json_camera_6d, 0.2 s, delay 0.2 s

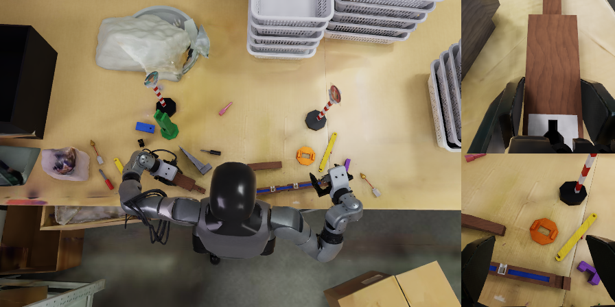R 303 57 1162, -28 -61 74, 95 -31 10, 82. L -199 93 1335, 62 44 64, -43 88 -19, 44. Camera 1340, 0 -22 -98
{"right": {"position": [0.303, 0.057, 1.162], "rotation": [-0.169, -0.730, -0.662, 0.946, -0.309, 0.099], "gripper": 0.082}, "left": {"position": [-0.199, 0.093, 1.335], "rotation": [0.653, 0.154, -0.741, -0.428, 0.883, -0.194], "gripper": 0.044}}

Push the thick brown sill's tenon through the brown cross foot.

{"right": {"position": [0.303, 0.057, 1.162], "rotation": [-0.169, -0.730, -0.662, 0.946, -0.309, 0.098], "gripper": 0.082}, "left": {"position": [-0.195, 0.086, 1.302], "rotation": [0.652, 0.154, -0.743, -0.424, 0.886, -0.189], "gripper": 0.000}}
